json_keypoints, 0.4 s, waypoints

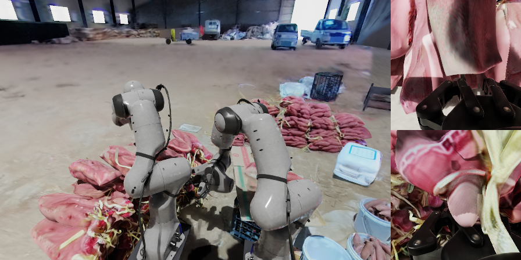R 367 281 58, 26 92 -31, 88 -36 -31, 63. L 459 556 154, -20 -42 -89, -93 37 3, 32. Camera -520 -73 883, 86 25 -45, 28 -96 0
{"right": {"points": [336.1, 170.8, 94.9, 330.9, 295.4, 70.9, 404.1, 265.9, 45.3]}, "left": {"points": [482.7, 606.5, 260.1, 434.9, 565.9, 154.5, 483.6, 546.6, 152.9]}}

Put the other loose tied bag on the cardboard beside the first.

{"right": {"points": [333.1, 165.9, 97.5, 328.9, 290.5, 73.5, 402.0, 260.3, 47.9]}, "left": {"points": [480.9, 587.6, 265.8, 432.4, 543.5, 161.8, 481.7, 523.3, 161.0]}}
